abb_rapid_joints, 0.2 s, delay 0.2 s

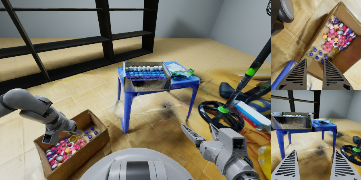R joints -128 4 9 -164 4 -18 5, 334 -275 535, 93 -4 -37, -2 -100 4, 118. L joints 43 75 18 -108 78 -66 -31, 424 374 327, 26 -4 -96, 18 98 0, 54. Base. Camera 42 22 970, 79 -3 -61, -2 -100 2
T_ROB_R: MoveAbsJ [-127.7,3.6,9.0,-163.7,4.0,-17.7,4.7], vmax, fine, tool0;
T_ROB_R: g_MoveTo 118.5;
T_ROB_L: MoveAbsJ [43.3,74.8,18.5,-108.4,77.9,-65.6,-31.4], vmax, fine, tool0;
T_ROB_L: g_MoveTo 54.2;
Set_base [0.0,0.0,0.0];

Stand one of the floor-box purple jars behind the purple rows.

T_ROB_L: g_MoveTo 55.0;
Set_base [20.2,-1.0,0.0];
